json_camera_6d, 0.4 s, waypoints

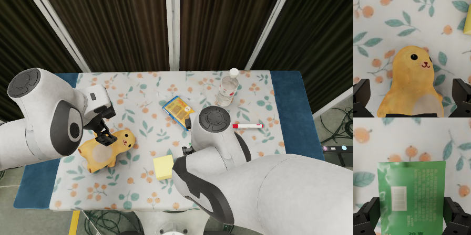R 87 125 786, 2 38 93, 98 -20 6, 64. L -218 32 720, 20 30 93, 43 83 -36, 85. Camera 868, -2 -39 -92
{"right": {"position": [0.087, 0.125, 0.786], "rotation": [-0.208, -0.905, 0.370, 0.978, -0.199, 0.064], "gripper": 0.064}, "left": {"position": [-0.218, 0.032, 0.720], "rotation": [0.881, -0.470, -0.042, 0.426, 0.830, -0.359], "gripper": 0.085}}

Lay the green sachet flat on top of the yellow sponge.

{"right": {"position": [-0.008, 0.146, 0.756], "rotation": [-0.206, -0.905, 0.373, 0.978, -0.196, 0.064], "gripper": 0.045}, "left": {"position": [-0.218, 0.032, 0.720], "rotation": [0.881, -0.471, -0.043, 0.426, 0.830, -0.359], "gripper": 0.085}}
